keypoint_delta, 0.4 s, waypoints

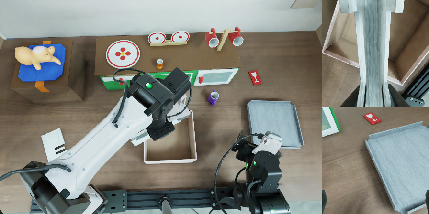R 330 672 131, 33 50 80, 92 3 -40, 94. L -12 579 152, 1 100 0, 49 -1 -87, 22. Camera 791, 0 94 35, 100 0 0

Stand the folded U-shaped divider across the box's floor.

R500500500 L541505498496500511506500493
